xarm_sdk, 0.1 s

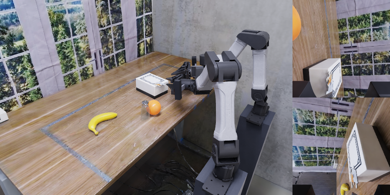R 443 -128 128, 90 41 -14, -6 -21 -98, 32. L 437 -63 128, 97 15 -17, 19 -10 98, 29. Camera -117 853 641, 53 -69 -50, -79 -61 0
right.set_servo_cartesian([442.8, -127.5, 128.3, -98.3, -9.6, -64.1])
right.set_gripper_position(373)
left.set_servo_cartesian([436.8, -63.3, 128.1, 100.1, -7.1, 97.4])
left.set_gripper_position(332)

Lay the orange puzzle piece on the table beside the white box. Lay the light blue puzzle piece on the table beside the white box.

right.set_servo_cartesian([434.8, -125.3, 107.7, -101.4, -6.7, -63.7])
left.set_servo_cartesian([436.8, -64.3, 111.9, 100.9, -7.7, 97.9])
left.set_gripper_position(348)
